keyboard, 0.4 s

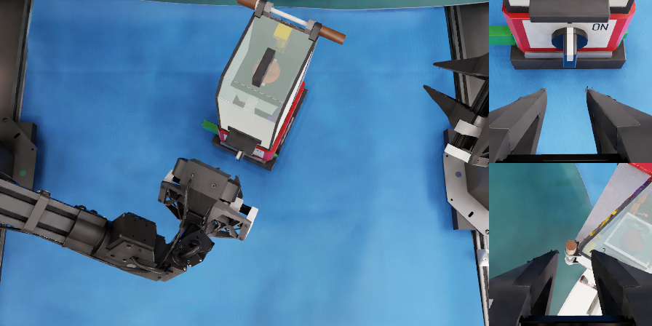R 251 500 223, -52 61 60, -33 50 -80, 24. L -23 710 137, 33 64 70, 91 -2 -41, 28. Camera 790, 1 97 22, 100 -1 0

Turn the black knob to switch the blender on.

L> d3 f11 w1
